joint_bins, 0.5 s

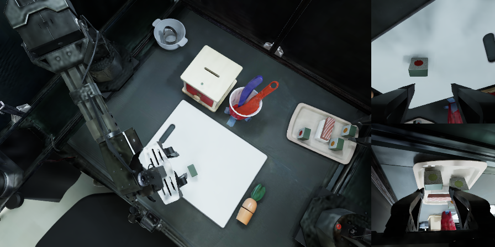R joints -89 5 34 28 56 64, 299 -365 52, -8 36 -93, -98 -22 0, 49. L joints -26 24 -3 24 71 84, -125 23 103, 35 -17 -92, 49 87 2, 51. Camera -126 -11 703, 18 15 -97, 59 -80 -2

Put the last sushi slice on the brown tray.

158 96 139 123 142 146 195 125 123 131 128 131 126 202
